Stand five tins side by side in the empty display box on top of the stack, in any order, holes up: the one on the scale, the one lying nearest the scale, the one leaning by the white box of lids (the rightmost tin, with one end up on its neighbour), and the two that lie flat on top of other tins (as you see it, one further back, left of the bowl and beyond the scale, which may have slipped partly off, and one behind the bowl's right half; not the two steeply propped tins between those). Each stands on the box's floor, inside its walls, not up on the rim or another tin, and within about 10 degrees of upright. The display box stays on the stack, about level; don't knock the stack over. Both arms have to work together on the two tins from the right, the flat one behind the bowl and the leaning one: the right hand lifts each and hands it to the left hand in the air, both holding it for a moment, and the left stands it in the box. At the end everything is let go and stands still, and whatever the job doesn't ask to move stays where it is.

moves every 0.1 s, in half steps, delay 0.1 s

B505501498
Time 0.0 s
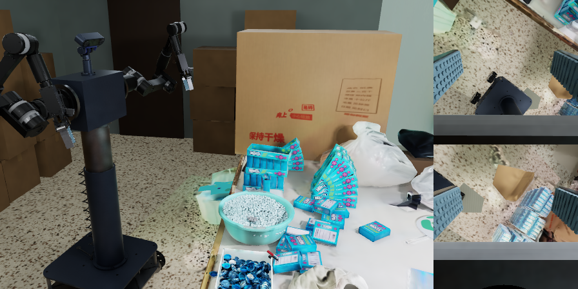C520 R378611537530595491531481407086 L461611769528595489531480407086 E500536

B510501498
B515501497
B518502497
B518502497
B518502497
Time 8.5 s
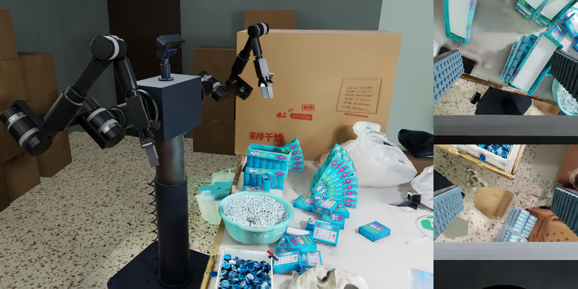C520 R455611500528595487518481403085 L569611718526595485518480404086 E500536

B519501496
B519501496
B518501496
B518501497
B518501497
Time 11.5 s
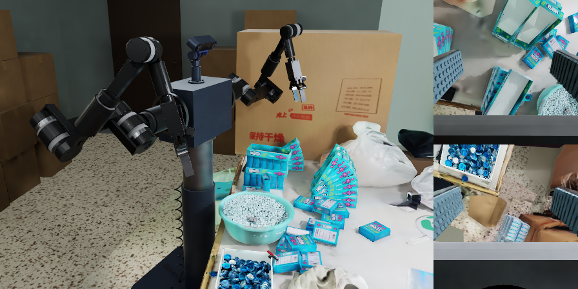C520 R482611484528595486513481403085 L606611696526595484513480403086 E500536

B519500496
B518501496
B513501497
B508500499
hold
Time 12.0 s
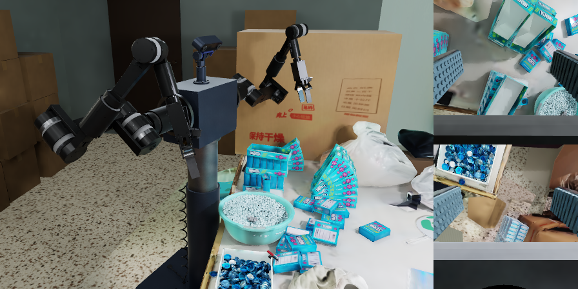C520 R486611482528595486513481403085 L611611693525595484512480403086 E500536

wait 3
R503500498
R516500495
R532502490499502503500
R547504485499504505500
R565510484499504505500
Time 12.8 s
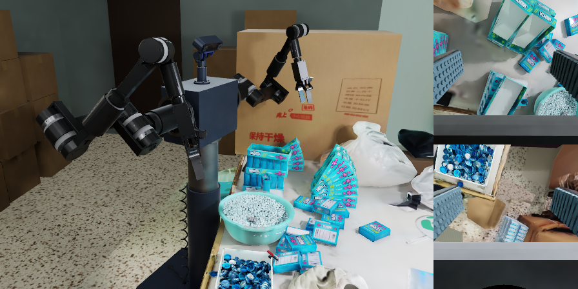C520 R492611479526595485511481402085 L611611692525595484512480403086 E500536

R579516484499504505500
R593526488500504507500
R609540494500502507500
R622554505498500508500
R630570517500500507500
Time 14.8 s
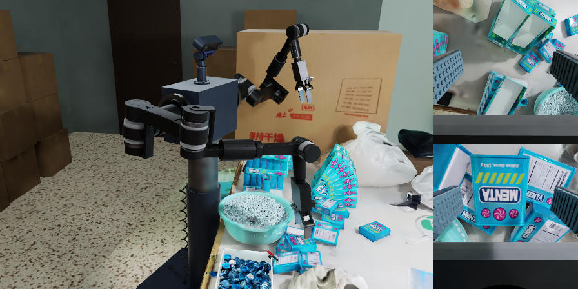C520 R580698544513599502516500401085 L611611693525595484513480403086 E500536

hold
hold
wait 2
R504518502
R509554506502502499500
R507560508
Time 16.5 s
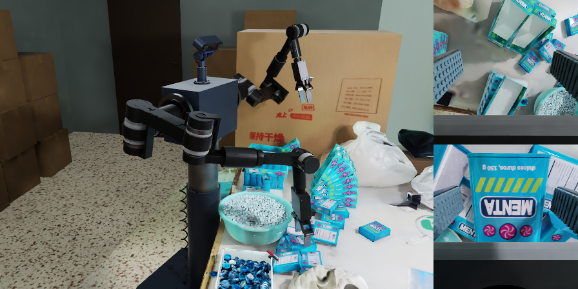C520 R582708546513599503515501401085 L611611693525595484512480403086 E500536

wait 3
R500510500
R503520501
R501524502
R501520502
R503518501
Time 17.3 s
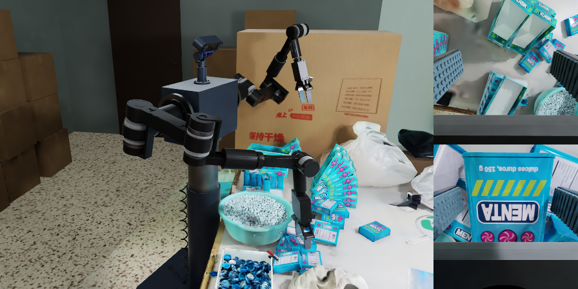C520 R582711546513599503515501401085 L611611693525595484512480403086 E500536

R501510502500500500460
R499502503500500500460
R500500500500500500460
R500500500500500500460
R500500500500500500460
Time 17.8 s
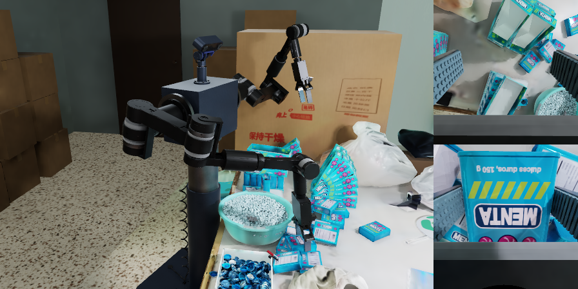C520 R582713546514599503515501401079 L611611693525595484512480403086 E500536

R500488500
R498476501
R500472500
R501472502
R501472502
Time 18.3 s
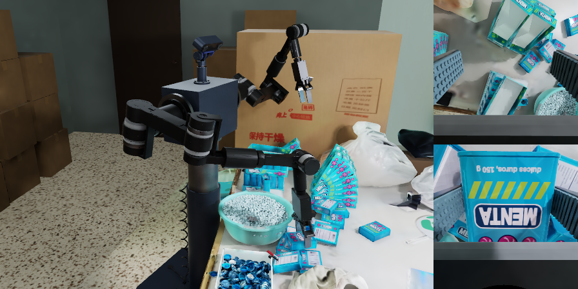C520 R582708546514599503515501401079 L611611693525595484512480403086 E500536

R500478500
R502490499
hold
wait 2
R498490501 L492500491504486500500
R496478500 L485502483510472497500
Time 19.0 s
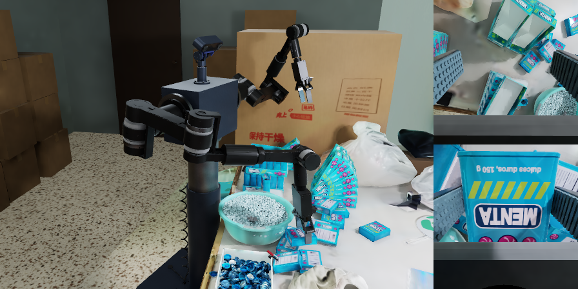C520 R582704547514599503516501401079 L611611692526595486518481404086 E500536

R498482501 L489502486508482498500
R498482501 L489502486508482498500
R497476502 L484504482511472498500
R497482499 L489502486509482499500
R497482499 L489502486508482498500
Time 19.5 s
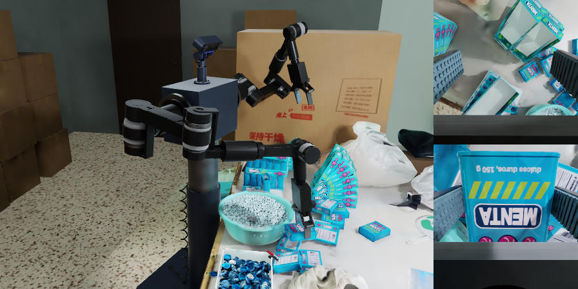C520 R581699547514599503515501401079 L608611687530595499537488408086 E500536

R498478501 L484504482510472497500
R500482500 L486502485509480499500
R497482499 L487502487509482499500
R496478500 L484502482510474497500
R498482501 L488502484508480498500
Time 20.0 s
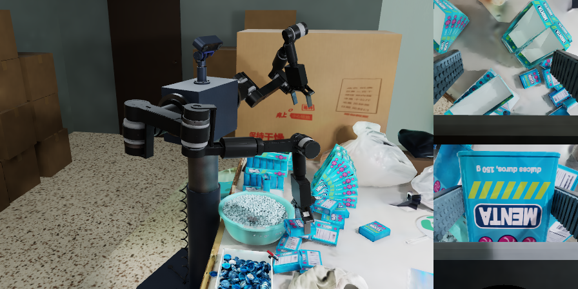C520 R581694547514599503515501401079 L604612683530594514559493419086 E500536

R498482501 L489502486509480499500
R496476500 L484502482511472498500
R497482499 L486502485509482499500
R500482500 L486504485509482499500
R498476501 L484504482510472497500
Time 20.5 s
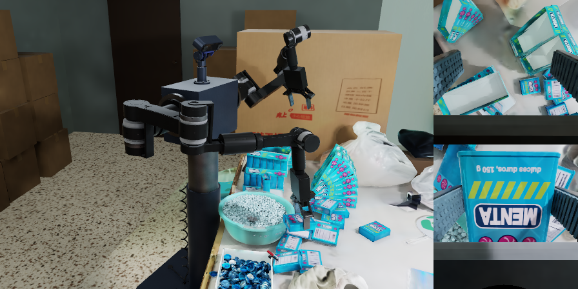C520 R580689547514599503515501401079 L600613679527592527575498433086 E500536

R498482501 L487502487508482498500
R497482499 L486502485509482499500
R496478500 L483502480511472498500
R498482501 L487502487509480499500
R498478501 L487500487509480499500
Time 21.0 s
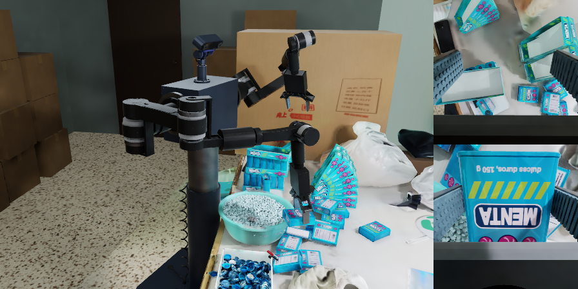C520 R579683547514599503515501401079 L596614675521589540587501451086 E500535

R497476502 L484500482511472498500
R497480502 L486498485507482500500
R497480502 L487498487509482499500
R497478499 L485502483511474498500
R497478499 L486496485512478500500
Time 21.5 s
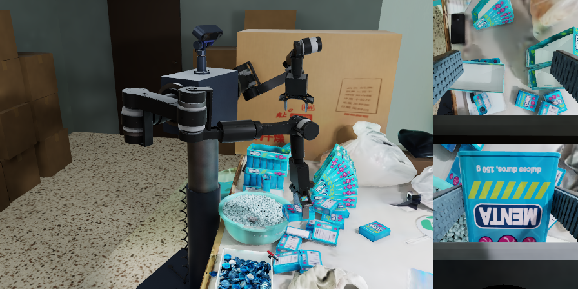C520 R578678548514599503515501401079 L592615671513586550596502473086 E500535

R497480502 L487496487509482499500
R497480502 L487498487509480499500
R498482501 L487498487507482500500
R497486499 L489498490504486500500
R497484499 L491490489509484499500
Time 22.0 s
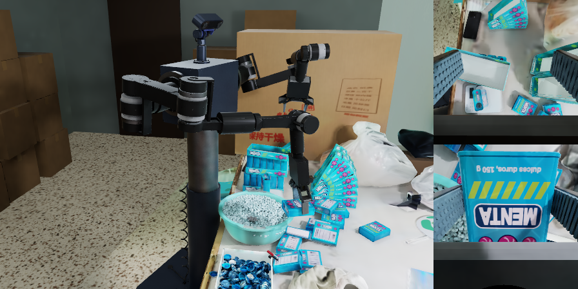C520 R577674548514599503515501401079 L589615668504582557599502490086 E500535

R497476502 L487480487509480499500
R497478502 L488480488509482499500
R497478502 L490480487509482499500
R497474502 L486478485509478499500
R497478502 L488482488509482499500
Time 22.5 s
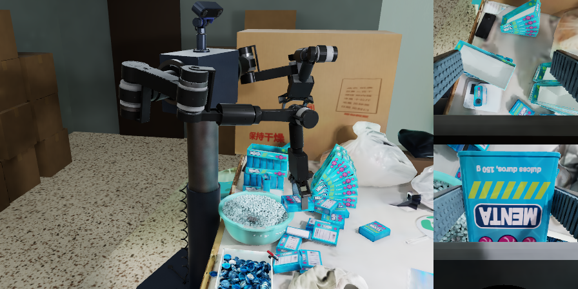C520 R577669548514599503515501401079 L586610664494579561600500510086 E500535

R497490499 L495490496504494500500
R500496500 L499494498
hold
hold
hold
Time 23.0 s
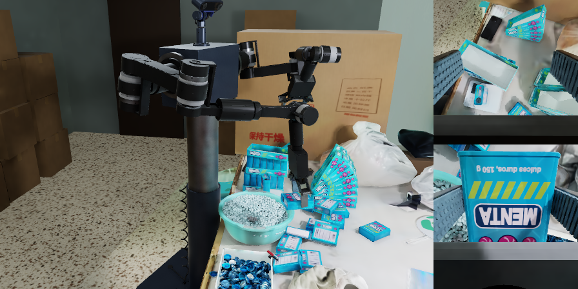C520 R576668548514599503515501401079 L585609663492577563599500512086 E500535

hold
L500518496
L497568483
L488628470498500497500
L474678465495502496500
L454706463492504498500
L431716467490506499500
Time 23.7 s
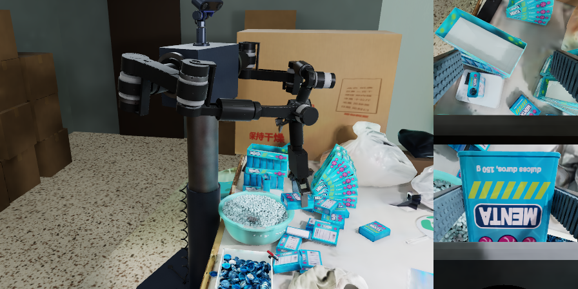C520 R576668548514599503515501401079 L580646655495580560599498512086 E500535

L416704474488508500500
L406674480488508503500
L414630487489506505500
L444576492493504504500
L477528497
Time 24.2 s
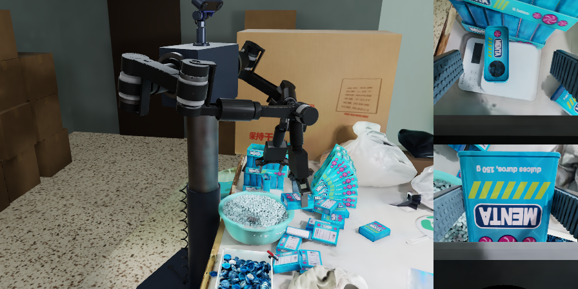C520 R576668548514599503515501401079 L560686650496586551600501506086 E500535

L496504500
hold
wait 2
L498510504
L495520510
L494524513
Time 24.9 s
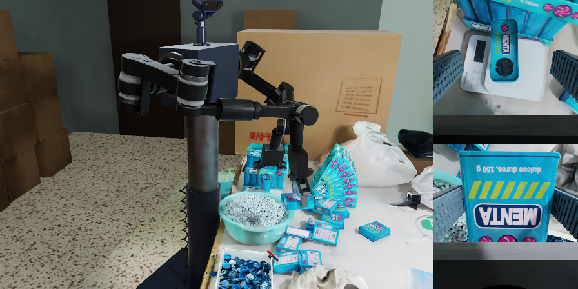C520 R576668548514599503515501401079 L559689651496586551600501506086 E500535

L496516509
L499516510
L498522513
L499522514
L499516510
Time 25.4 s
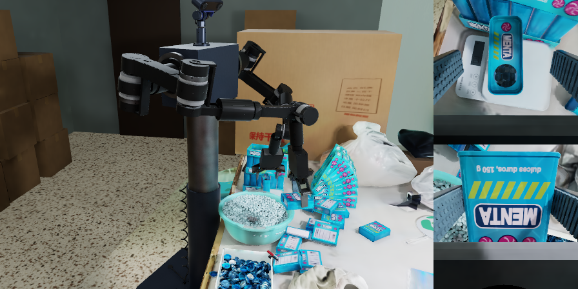C520 R576668548514599503515501401079 L559695654496586552600500507086 E500535

L500506504500500500460
L501500502500500500460
L500500500500500500460
L500500500500500500460
L500500500500500500465
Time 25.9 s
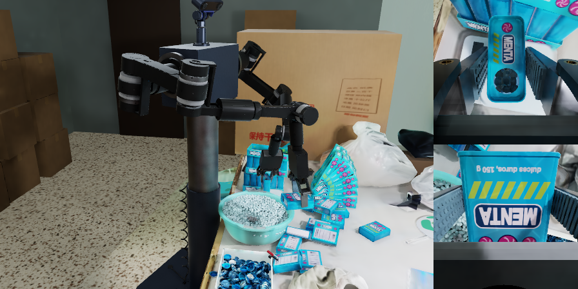C520 R576668548514599503515501401079 L559695655496586552600500507033 E500535

L500498500500500500468
L500498500500500500468
L500500500500500500468
L499490494
L499480487
L500476484
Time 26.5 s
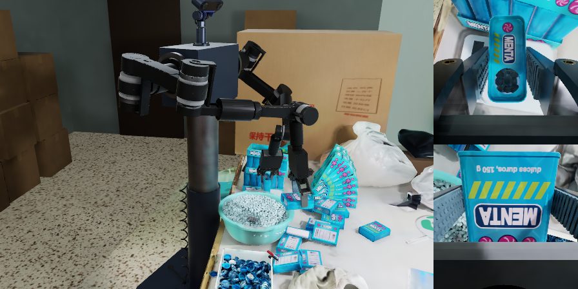C520 R576668548514599503515501401079 L559694653496586551600500506033 E500535

L498484489
L498484492
L498478492
L498474489
L497472488
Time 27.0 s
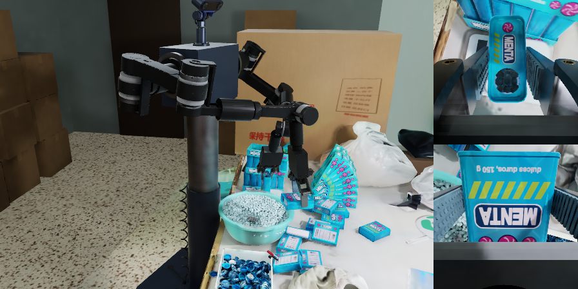C520 R576668548514599503515501401079 L558689650496586551600500507033 E500535

L498474489
L499484494
L499494498
hold
hold
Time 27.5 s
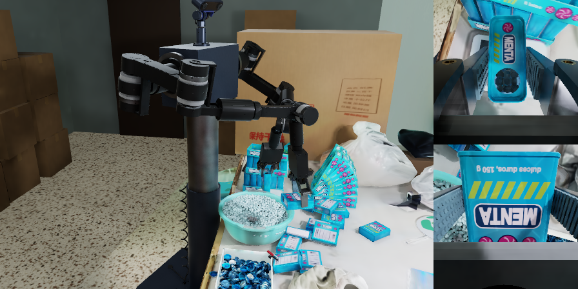C520 R576668548514599503515501401079 L558685649496586551600500507033 E500535

hold
L507488496498504501490
L524456490494512501490
L542418488489522502490
L553388491486530504490
L554368500485536502490
L546364514486540499490
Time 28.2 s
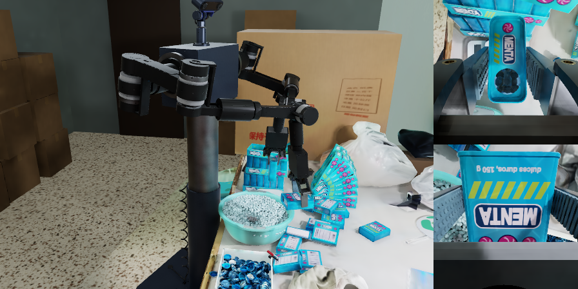C520 R576668548514599503515501401079 L568662647505591542599503483033 E500535

L533372527489542497490
L521392534493536497490
L513418532495528496490
L506454522498516497490
L504484510
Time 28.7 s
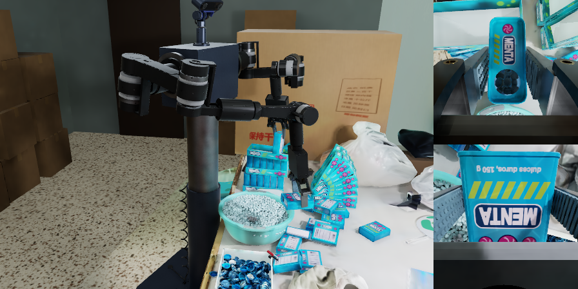C520 R576668548514599503515501401079 L573637654518593533589499454033 E500535

L501496502
hold
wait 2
L529506536510496497490
L574518607526484489490
L573516624530480488490
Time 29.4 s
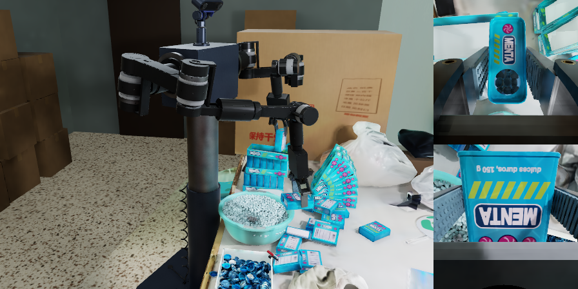C520 R576668548514599503515501401079 L581638665520588542591499459033 E500535

L532508565516490495490
L506502513
hold
hold
hold
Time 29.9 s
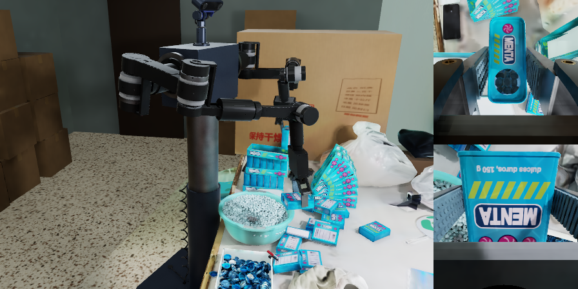C520 R577668548513599503515501401079 L584639674520585549593500463033 E500535

hold
L502510499
L502526499
L500528500
L500514500
hold
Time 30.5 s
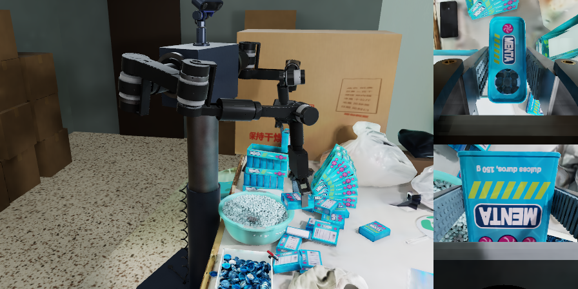C520 R577668548513599503515501401079 L585644674520585549593500463033 E500535

hold
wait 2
L500504500
L501514502
L501516502
L500508500
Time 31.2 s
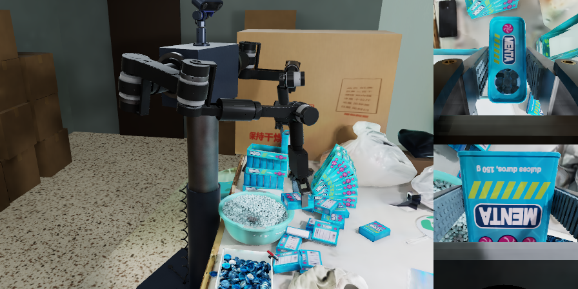C520 R577668548513599503515501401079 L585646674520585549593500463033 E500535

hold
hold
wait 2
L500514500502500499490
L500540500
L498544501
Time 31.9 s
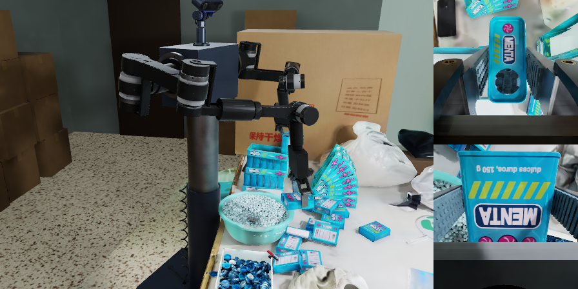C520 R577668548513599503515501401079 L585650674521584550593499463033 E500535

L498520501
hold
hold
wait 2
L500500500502500499514
L500500500502500499514
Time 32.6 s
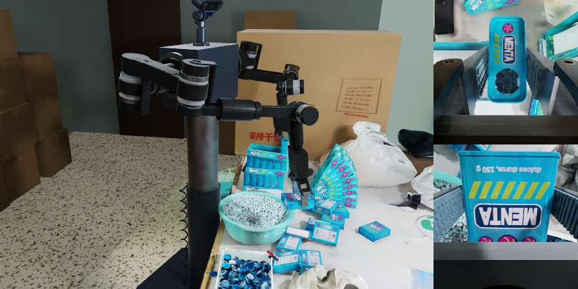C520 R577668548513599503515501401079 L585653674521584550593499463033 E500535

L500500500500500500514
L500498500500500500507
L499488494500500500540
L495480489500500500539
L494476487500500500528
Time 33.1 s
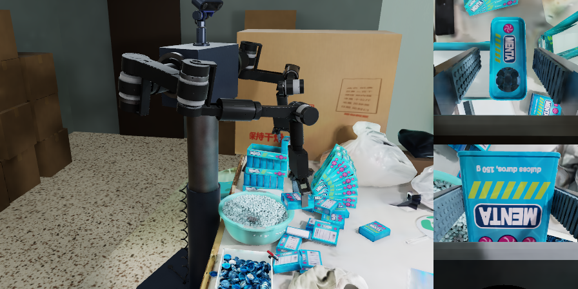C520 R577668548513599503515501401079 L584651673520584550593500462075 E500535

L494476487500500500509
L493476485
L494476487
L495474489
L497474490
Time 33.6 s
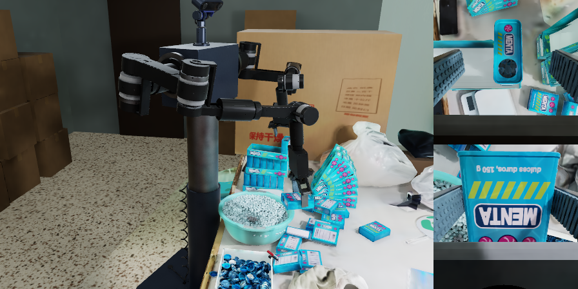C520 R577668548513599503515501401079 L583644669520584550593500462084 E500535

L497474490
L497474490
L497472490
L497472490
L499474491
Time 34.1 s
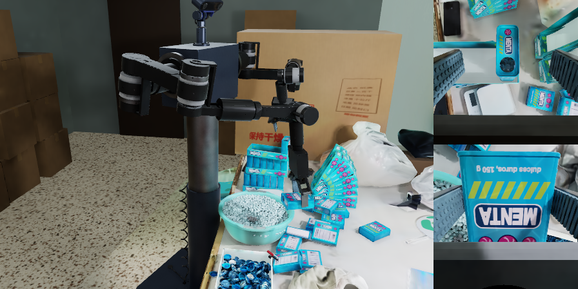C520 R577668548513599503515501401079 L582637667520584550593500462084 E500535

L499484494
L499494498
hold
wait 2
R493504539508500502490
R479514646529502501490
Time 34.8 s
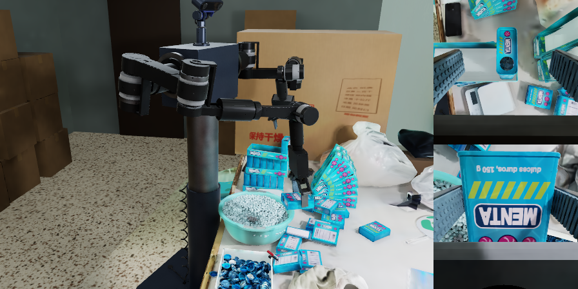C520 R576668550513599505515503401079 L582635666521584550593500462084 E500535

R450512769554508505490
R410486857572512515490
R437482719544506511490
R419450725550508516490
R372394814574518533490
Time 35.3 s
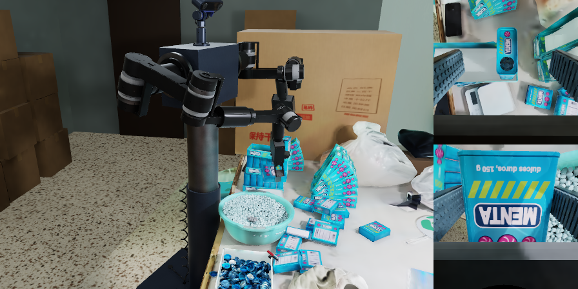C520 R560664620508586551502551414079 L582635666521584550593500462084 E500535

R407420701547508523490
R418410658540508523490
R405380679549512534490
R422402629534506526490
R471462545513502511490
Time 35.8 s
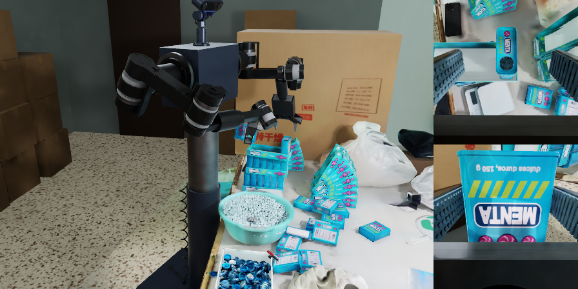C520 R534637672495555583477580445079 L582635666521584550593500462084 E500535

R494492509
hold
hold
hold
L492504510503494505500
L467514539513480525500
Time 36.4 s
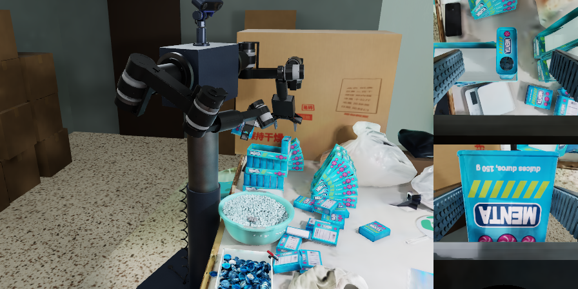C520 R533636672495554584476581446079 L581636667519584551593501464084 E500535

L437522569524462547500
L417518583530450561500
L410504578531442570500
L413490565528440572500
L434480545524444563500
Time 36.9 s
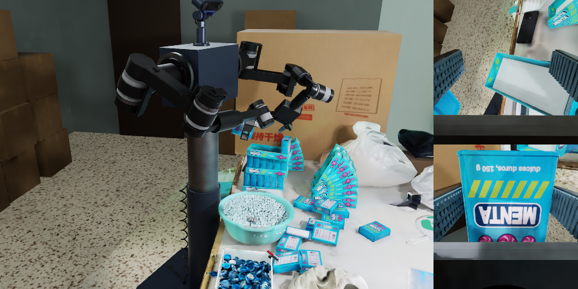C520 R533636672495554584476581446079 L560638685449559562581557514084 E500535

L453478531518454550500
L476486515509470530500
L491494505503488510500
hold
hold
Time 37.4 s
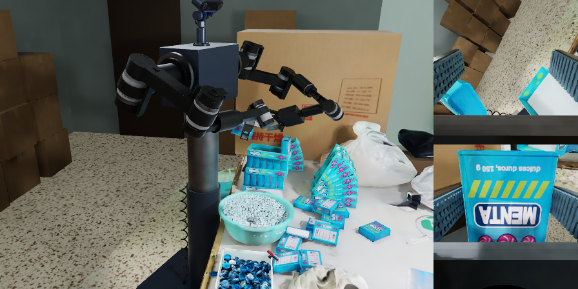C520 R533636672495554584476581446079 L554635690423539551560571536084 E500535

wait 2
L494500501499498505500
L473502505495494515500
L447502509492486529500
L425498511487478541500
L409492508482468548500
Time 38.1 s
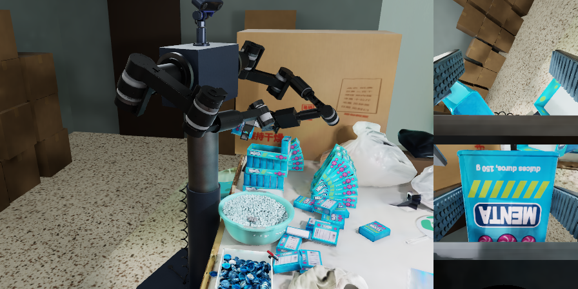C520 R533636672495554584476581446079 L544635691412525541541584536084 E500535

L404484505483460553500
L408474500485452552500
L419466491487442548500
L435466486491436543500
L455470480496432535500
